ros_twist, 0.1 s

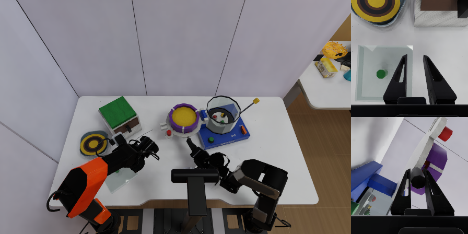R 299 -34 119, 83 54 -16, -14 48 87, 19. L 264 255 108, 54 42 -73, 61 -79 -1, 24. Camera -81 49 943, 53 -2 -85, -1 -100 2

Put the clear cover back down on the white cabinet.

right_twist: {linear: {x: 0.000, y: 0.000, z: 0.000}, angular: {x: 0.00, y: 0.00, z: 0.00}}
right_gripper: {position: 0.000}
left_twist: {linear: {x: -0.095, y: 0.056, z: -0.043}, angular: {x: 0.09, y: -0.24, z: 0.02}}
left_gripper: {position: 0.031}
